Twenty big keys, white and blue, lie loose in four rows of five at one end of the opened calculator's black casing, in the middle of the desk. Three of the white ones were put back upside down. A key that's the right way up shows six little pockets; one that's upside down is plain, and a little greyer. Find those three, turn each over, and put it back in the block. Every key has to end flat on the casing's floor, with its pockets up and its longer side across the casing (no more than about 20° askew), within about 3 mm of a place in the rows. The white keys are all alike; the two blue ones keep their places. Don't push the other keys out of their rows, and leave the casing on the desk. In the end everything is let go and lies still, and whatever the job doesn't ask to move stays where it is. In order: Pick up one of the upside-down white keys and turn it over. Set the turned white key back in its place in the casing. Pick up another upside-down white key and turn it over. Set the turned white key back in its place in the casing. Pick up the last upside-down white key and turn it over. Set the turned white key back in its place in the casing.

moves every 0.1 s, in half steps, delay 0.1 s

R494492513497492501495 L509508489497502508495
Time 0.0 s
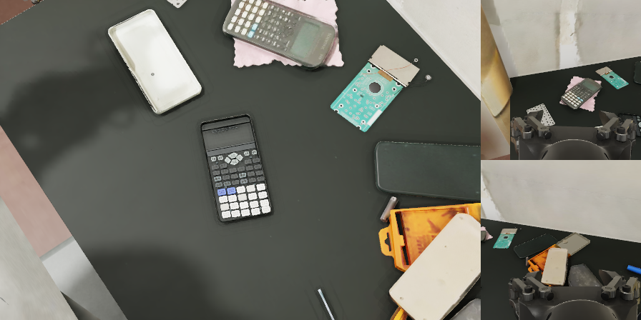C569 R548681255551558563578500437090e437614154 L453682386577559525532498405090e334637307

R488486526493482503495 L519518479496504517495
R485474542492472502492 L535522463496508521492e458436635
R483470549489468502492 L543528452495508523492e448374714
R488476537491476499492e579466473 L526532448493510522492
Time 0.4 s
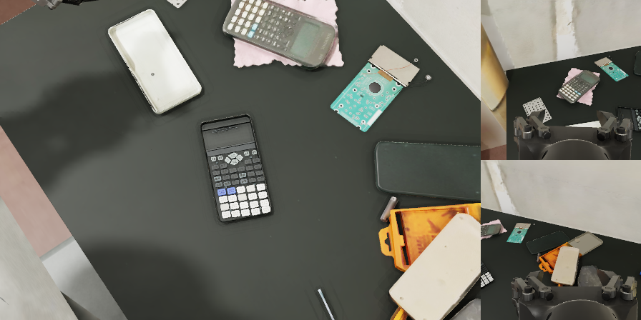C569 R545678260540563567585500448083e445612151 L458685382570568523531500405082e331632322

R491474537494478498492e580460475 L526530448494510520492
R481480537491474503492 L536532452494506520492e545442674
R483478537489472502492 L537532446495508518492
R486474541490472501492e595468490 L537530450497508519492
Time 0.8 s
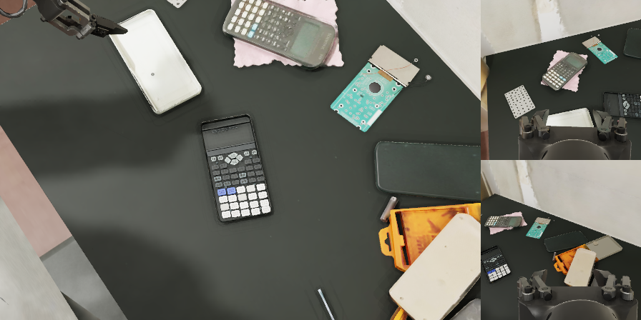C569 R542674267528567569593499463073e461607147 L464692373560578517527500404071e334616358

R487474542491472499492e601460494 L541530448494508520492e613478654
R485480538490474501492 L538528456497508519492
R483480537491474503492 L536532459497506519492
R486476541492472502492e599472512 L547532449496508521492e627544580
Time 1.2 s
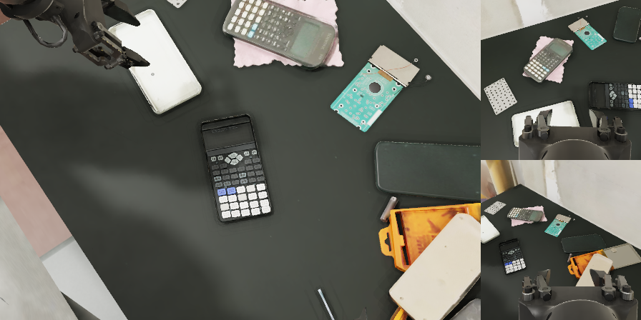C569 R538670275514572568598499480063e478602146 L471698363549586512524500403061e353616382

R491476540493474500492e595466516 L546532451496508521492e641528581
R485480538502480501492 L549536446498508522492e650538570
R483478541512484503492 L554540446499508523492e657546556
R483480537514488504492 L550536452500510519492e638544537
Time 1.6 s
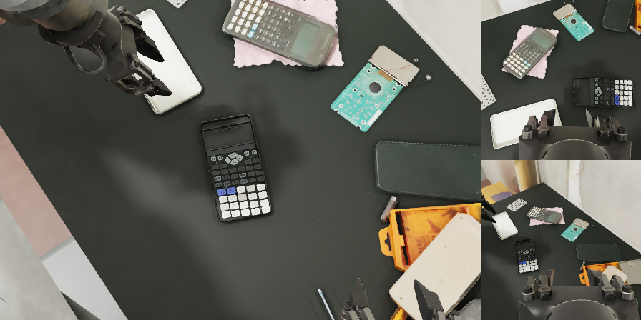C569 R536665283503572569600500496053e492598148 L479703354539592507522498402050e372624392

R486480536518492505492 L547532461502506508492
R484476540525492506492e511486502 L540534459501500503492
R486482534523494508492e511484502 L536532454499500502492
R485486531522494507492 L535536456499500502492e572524499
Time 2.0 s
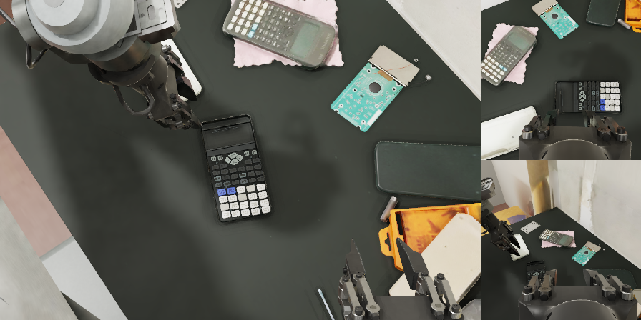C569 R533659291496561579600504503042e495597149 L488710344534594506519500402039e394634395

R482484536525494506492 L538540453500500500492e579518499
R481484533523494508492 L537536462502502501492
R481482537525494509492 L535538463502500501492
R479478544531494508492 L538542463500498500492
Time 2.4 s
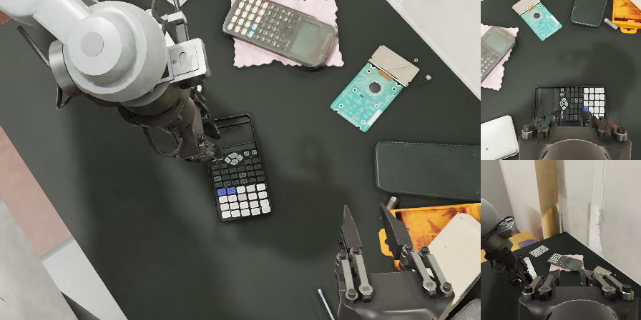C569 R530654298490545589599507508032e499596150 L496717335534594506518500402028e407639394

R484488532520494506492 L524534470499500502492e556500498
R481488533521494509492 L516532479501500503493e553484506
R479472548532492509494 L520530487
R473478554534490510500 L513532484
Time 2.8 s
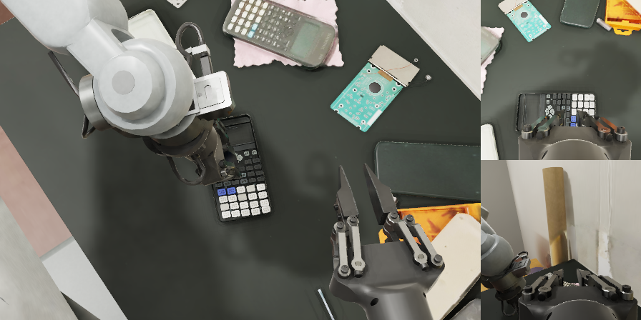C569 R527648306485525596599509513022e507596153 L501723329534594506519500402019e417641392

R472482551531490511500 L506526494
R479494532519492507500 L501516498e521480509
R480498527514492504500 L500506500e525472513
R484488528518494505500 L502500504
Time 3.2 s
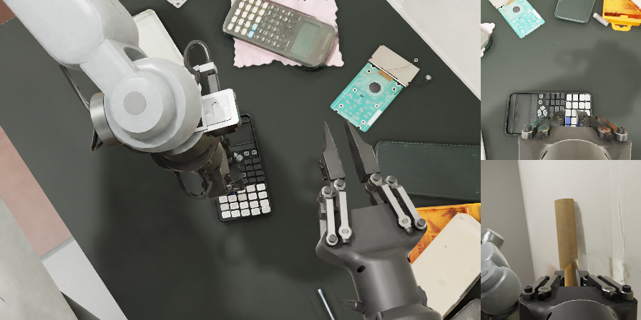C569 R523644315479504598597510520021e521595162 L502727328533594506519500402018e421641391

R482490529517494506500
R485496524513494506500
R490500515506496502500 Le515480510
R492500512504498500500 Le517476511
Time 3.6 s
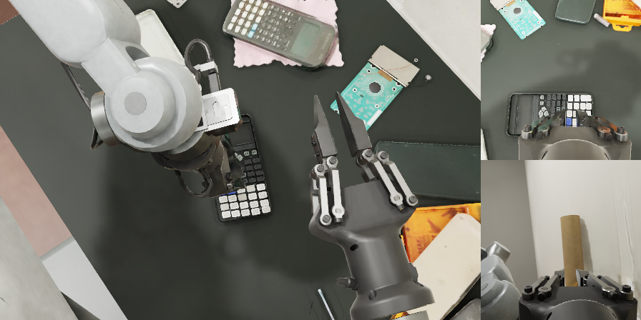C569 R521641320476493597596510525021e530596169 L502728328533594506519500402018e423639392

R492496512506498502500 L502498504
R491498511505498503500
R494498510505498503500
R495496508506498502500
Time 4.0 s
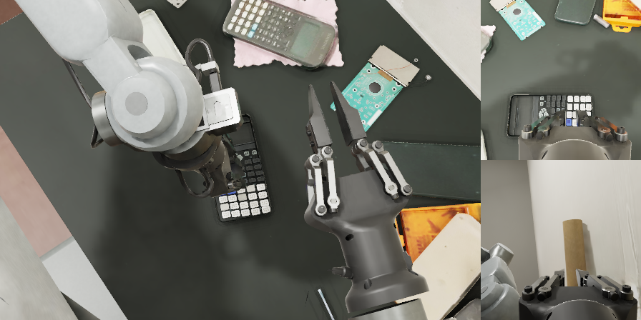C569 R520640322475488596596510526021e534596173 L503727328533594506519500402018e425637393

R495498511 Le515480507
R495498511503498502500 Le516480508
R496498507e504514505
Re498512499
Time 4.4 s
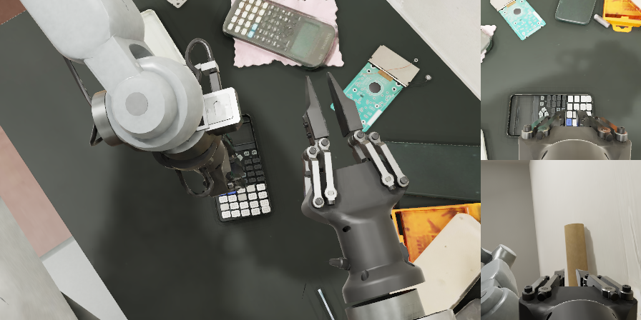C569 R519639323474485595596510527021e536597175 L503727328533594506519500402018e427635394

hold
hold
hold
hold
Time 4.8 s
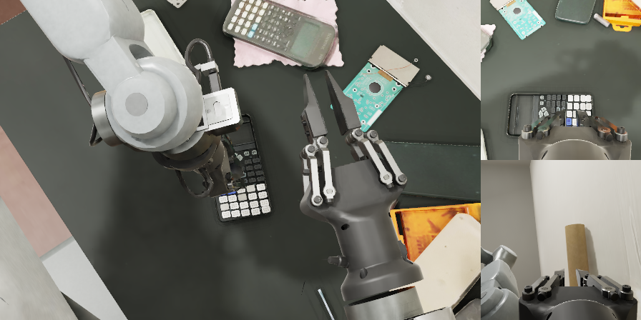C569 R519639324474485595596511528021e536598175 L503727328533594506519500402018e427635394

hold
hold
L504510500
L509520504
L510524506
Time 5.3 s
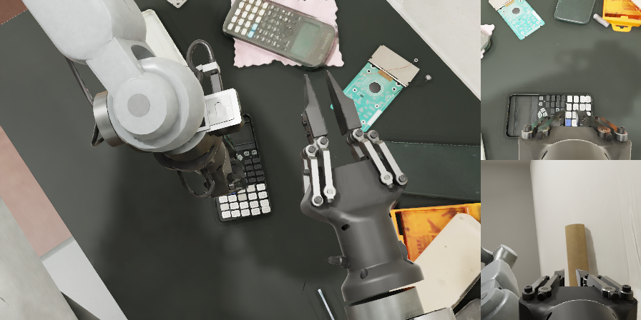C569 R519639324474485595596510528021e536598175 L503728328533594506519500402018e428635394

L507522504
L505518503
L503516502
L502514501
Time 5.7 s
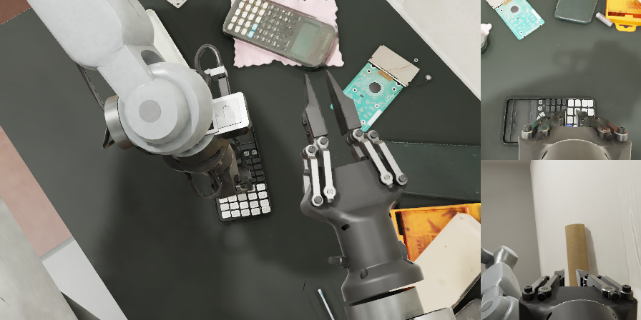C569 R519639324474485595596510528021e536598175 L505732329533594506519500402018e429636393

L500514500
L500512500
L500510500500500500495
L500508500500500500495
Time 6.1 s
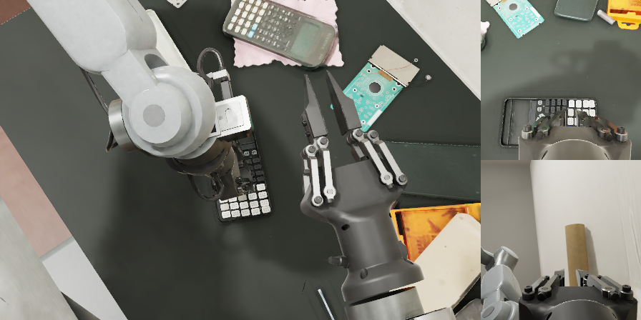C569 R519639324474485595596510528021e536598175 L506734329533594506519500402017e429637392

L497508501500500500494
L498506499
L498504499e506494502
Le505494503
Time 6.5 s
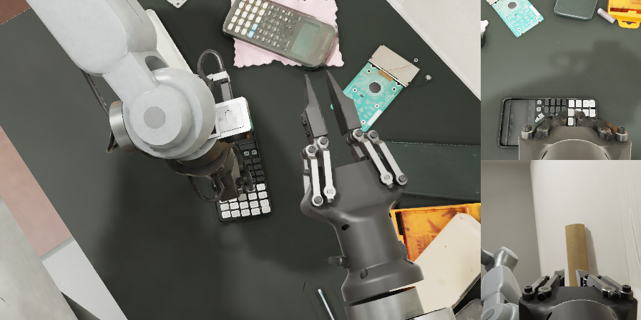C569 R519639324474485595596510528021e536598175 L506735329533594506519500402011e429637392

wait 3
L499502502
L499504502
L499506502
L497508501
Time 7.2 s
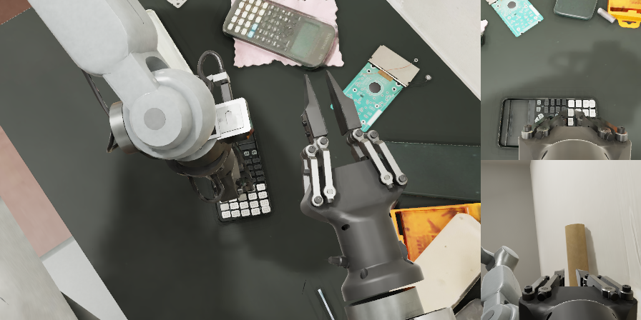C569 R519639324474485595596510528021e536598175 L506736329533594506519500402011e430637392

L498508499
L498506499
L499506497
L498506499
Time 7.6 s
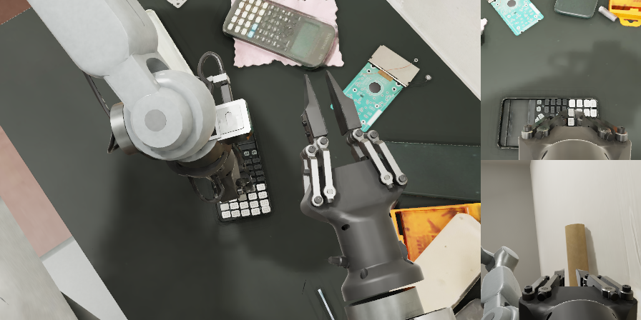C569 R519639324474485595596510528021e536598175 L506737329533594506519500402011e430637392

L498506499
hold
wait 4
L498502499500500500495
L498502499500500500495
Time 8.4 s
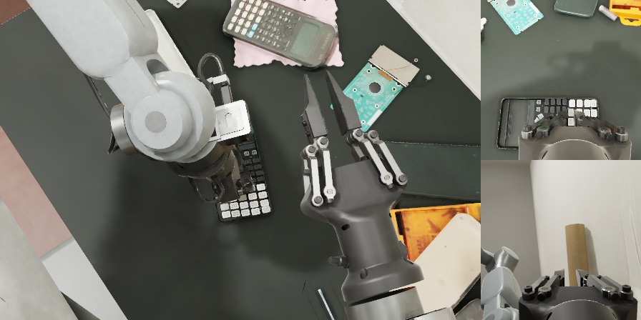C569 R519639324474485595596510528021e536598175 L506738329534594506519500402008e430637392

L498502499500500500495
L498502499500500500495
L498502499500500500495
L498502499500500500495
L498498499500500500506
L500494500
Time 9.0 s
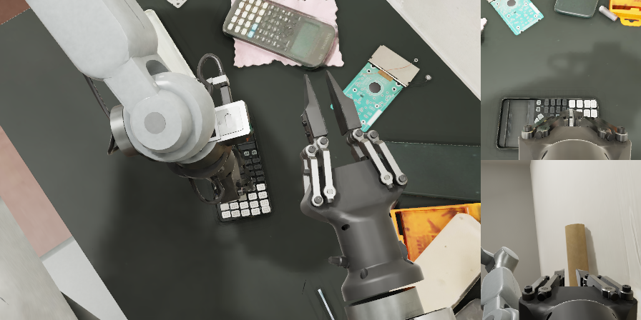C569 R519639324474485595596510528021e536598175 L506738329534594506519500402007e430637392

L501492498
L503488499
Re493510493 L504482500
Re493512493 L506476502
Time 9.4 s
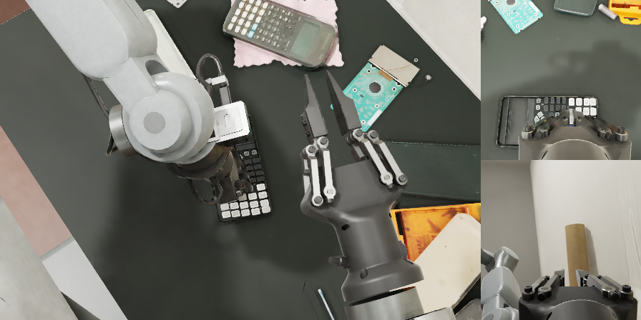C569 R518639324474485595596510528021e536598175 L505737329533594506519500402007e429637392

L506464502491500496500
L507454500482500495500
L508438505474496493500
L509426501465496492500
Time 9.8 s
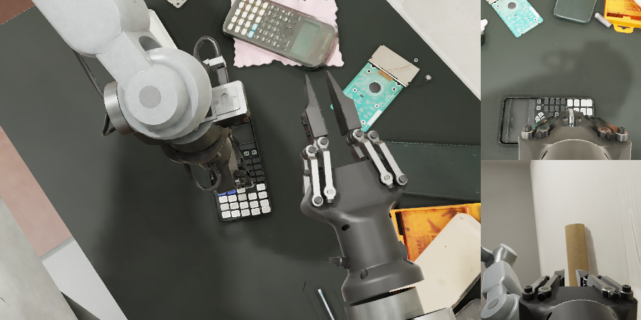C569 R519639324474485595596510528021e535599174 L505731328534594497519490402007e424633395

L509420504462496490500
L511420505462496490500
L509422504463496491500
L511422505463494491500
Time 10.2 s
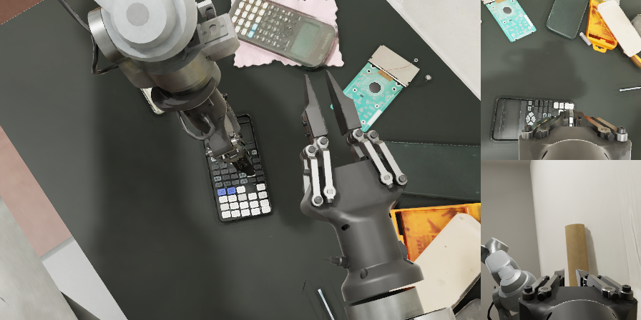C569 R519639324474485595596510528021e535600174 L506716327540587472520462410007e410624401

Re493510493 L511422505463494491500
Re493512493 L510424506463496491500
L511424509463496491500
L511426512463494491500
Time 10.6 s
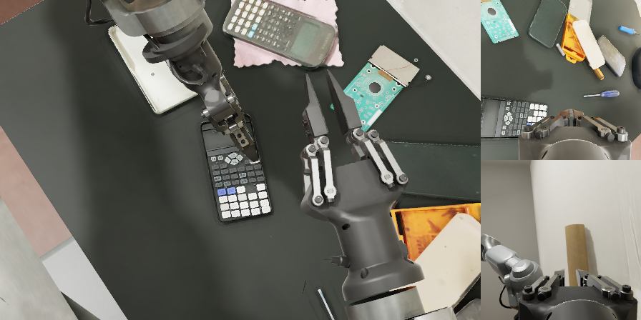C569 R519639324474485595596510528021e534601174 L507701326545574450519437425007e399618402

L511426509463494491500
L508428510465494492500e475476503
L507430507464496493500e482478503
L507430507464496493500
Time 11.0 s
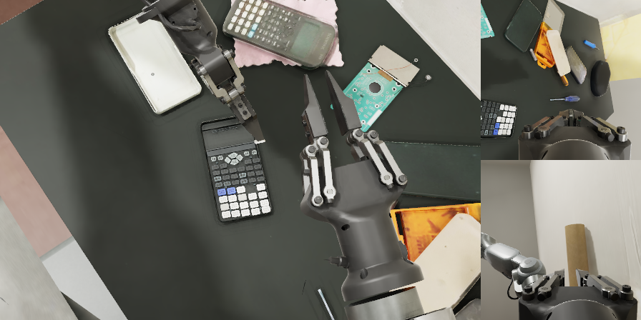C569 R519639324474485595596510528021e534601173 L508684326552551431517415449007e391614402

L508432510462494492500
L506430509463494491500
L507432507464496493500
L507430504462496492500
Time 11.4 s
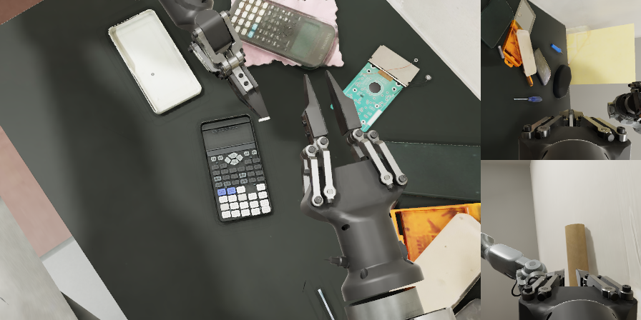C569 R519639324474485595596510528021e534601173 L509671327556530423513405472007e389614402

R490504489e489508491 L507428507463496491500
R481510481e484506485 L504432505464496493500e505494503
R485510486 L506460506479496496500e508486505
R488508490 L503466502483498496500
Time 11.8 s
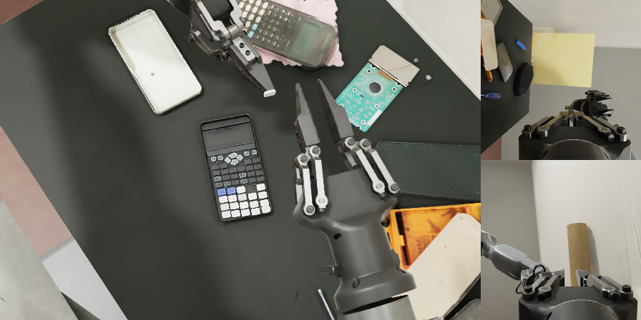C569 R516640322474485595596510528021e532601172 L510657327559507419509400498007e389614402

R487506491 L504454500477498495500
R484508492 L504456500477498495500
R489506495 L502476501488500497500
R491504503 L502478501491500496500
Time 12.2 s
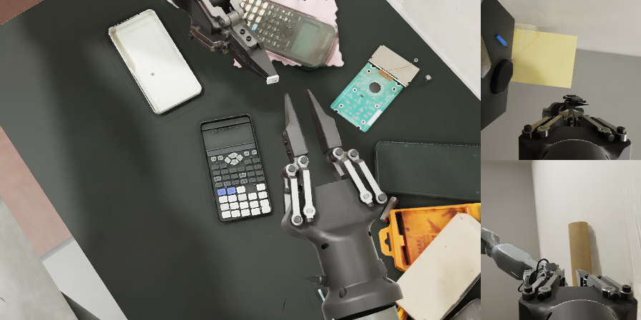C569 R514642320474485595596510528021e532602171 L510650327560493420506401513007e390613402

R492504512 L503474502491498496500e510484506
R489504514 L503476499491498499500e512480508
R488502511 L501480498494500498500
R489502510 L499482497495500497500
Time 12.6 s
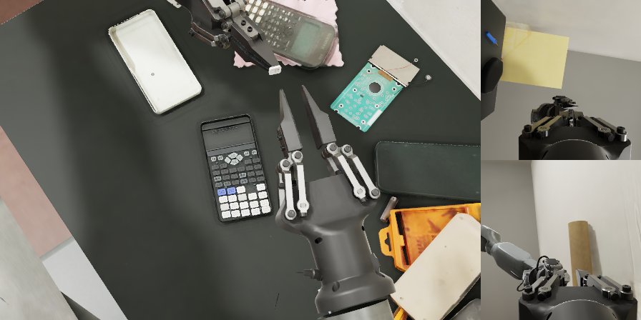C569 R513642322474485596596510527021e533603172 L511646328561488421505402519007e391612403

R491502511e502518504 L501488498
R492504512e500520504 L501494498
R494502510 L500496500e513482506
R495504511 L500496500e516478508
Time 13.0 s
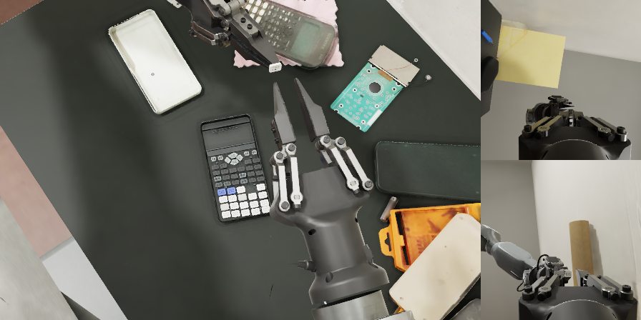C569 R512643324474485595596510528021e533605173 L510645328561486422504402521007e392612403

R496502507 L501496498
R498500503 L501496498
L500496500
hold
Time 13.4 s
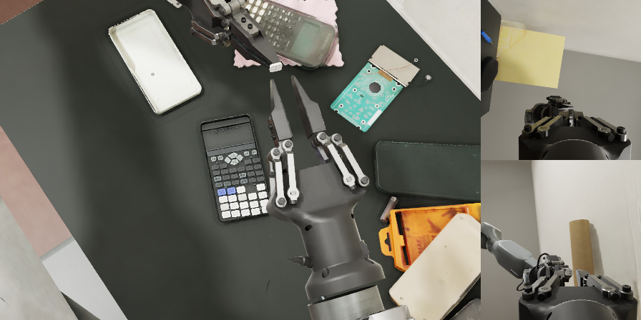C569 R511643325474485595596510528021e533606174 L511645328561486422503402521007e393610404

hold
hold
hold
hold
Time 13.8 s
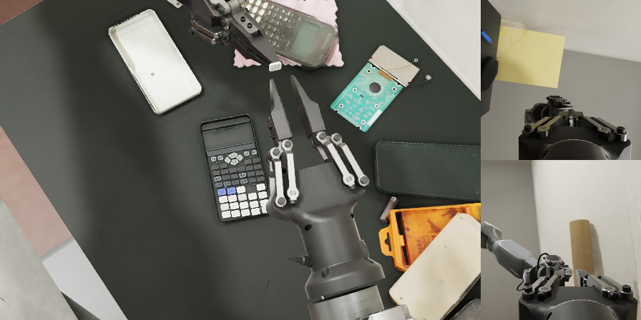C569 R511643325474485595596510528021e534606174 L511644328560486422503402521007e393609404

hold
R498500506
R495502511
R494502510
R495502508
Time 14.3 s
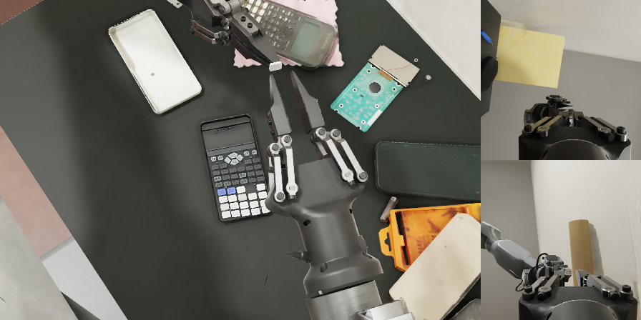C569 R511643326474485595596511527021e534607175 L511644328560486422503402521007e393609404

R495504511
R494504510
R494502510
R495502508e497518501
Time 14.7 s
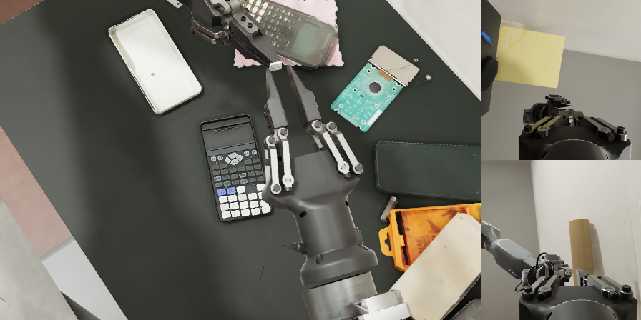C569 R510644328474485595596511527021e535608176 L511644328560486422503402521007e393609404

R496502507e494518498
R496504502
R496504502500500500495
R497502501500500500495
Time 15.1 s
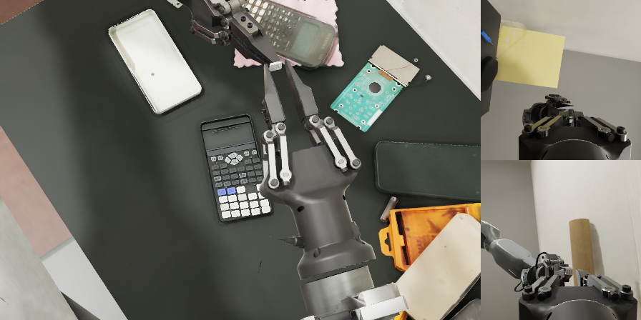C569 R510644329474485595596510527019e535611176 L511644328560486422503402521007e393609404

R498500499500500500492
R498500499501500498493
R498500499501500498494
R500498500500500500495
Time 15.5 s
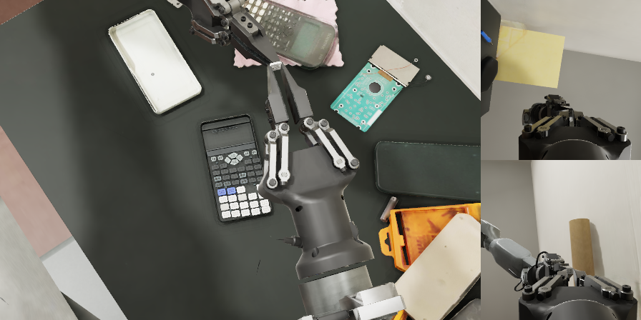C569 R510644329474485595596510527011e535611177 L511644328560486422503402521007e393609404

R500500500500500500495
R500500500500500500495
R500500500500500500495
R500500500500500500506
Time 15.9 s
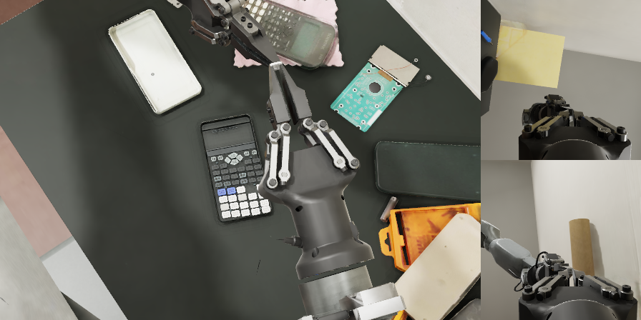C569 R510644329474485595596510527009e535611177 L511644328560486422503402521008e393609404

hold
hold
hold
L500500500500500500514
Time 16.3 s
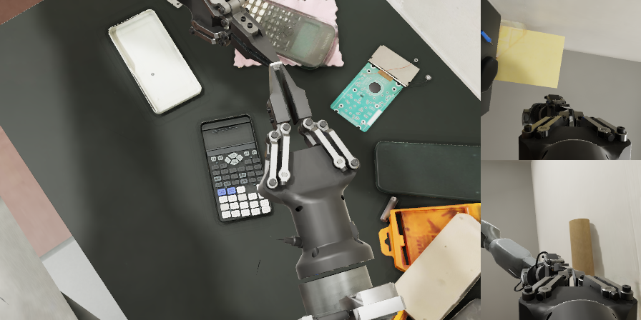C569 R510644329474485595596510527009e535611177 L511644328560486422503402521008e393609404

L500500500500500500510
L500500500500500500507
hold
hold
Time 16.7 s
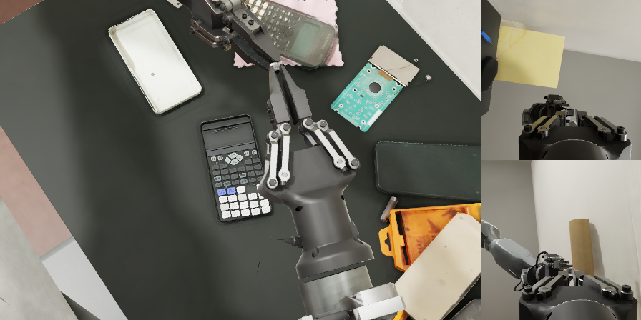C569 R510644329474485595596510527010e535611176 L511644328560486422503402521017e393609404

hold
R502502494 L497502505
R503504488 L495502511
R505520482492500497500 L492504523
R505538482482500495500 L489504528
R501558484472500492500 L488500530e496478502
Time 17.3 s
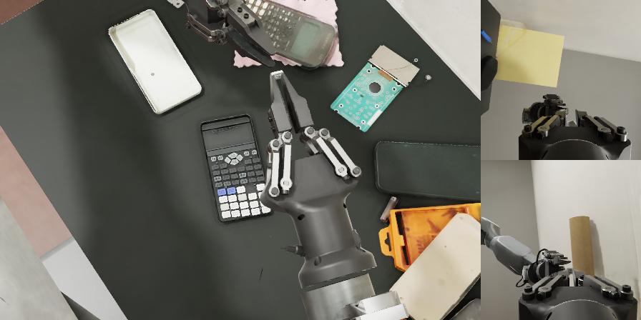C569 R510647327474489596596510527010e534609175 L509644330560485421503402521017e392608404

R499568487466500490500 L486498529e503466507
R500544493478502493500 L493502519
R499542497481502493500 L496506509
R495566497472500492500
